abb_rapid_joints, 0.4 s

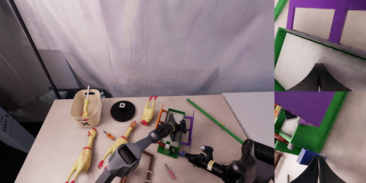R joints -29 109 -8 -69 -60 43, 243 -231 48, 62 57 -54, 15 -76 -64, 0. L joints -53 147 -118 4 25 45, 421 -199 66, 50 -50 -71, -82 -1 -57, 0. Camera -63 51 894, 70 -1 -71, -3 -100 -2
T_ROB_R: MoveAbsJ [-29.3,108.9,-7.9,-69.5,-59.7,42.9], vmax, fine, tool0;
T_ROB_R: g_MoveTo 0.0;
T_ROB_L: MoveAbsJ [-52.6,146.5,-118.0,3.7,24.6,45.2], vmax, fine, tool0;
T_ROB_L: g_MoveTo 0.0;

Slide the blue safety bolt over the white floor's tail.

T_ROB_R: MoveAbsJ [-28.6,109.0,-7.8,-68.6,-59.9,42.2], vmax, fine, tool0;
T_ROB_L: MoveAbsJ [-53.0,149.4,-116.6,3.4,23.3,45.6], vmax, fine, tool0;
